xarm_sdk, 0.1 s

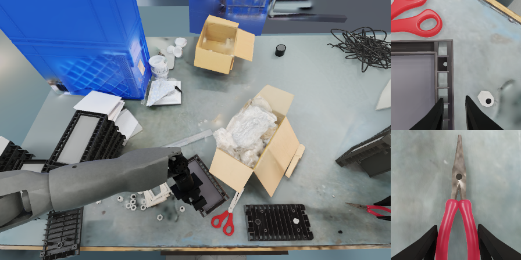R 306 -638 27, 11 52 -85, 97 -22 -1, 45. L 325 78 63, -37 -25 -89, -57 82 1, 23. Base. Head 0 58. Camera 160 62 819, 53 1 -85, 2 -100 0
right.set_servo_cartesian([306.2, -638.1, 26.6, -179.5, -32.1, 76.9])
right.set_gripper_position(424)
left.set_servo_cartesian([324.5, 78.3, 62.8, 179.6, -26.5, -145.3])
left.set_gripper_position(219)
base.move(0.0, 0.0, 0.0)
head.move(0.0, 58.2)

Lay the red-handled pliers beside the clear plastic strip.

right.set_servo_cartesian([316.2, -637.1, 58.8, -179.5, -35.0, 71.8])
right.set_gripper_position(357)
left.set_servo_cartesian([321.3, 88.7, 99.5, 180.6, -26.5, -146.1])
left.set_gripper_position(229)
base.move(0.0, 0.0, -0.1)
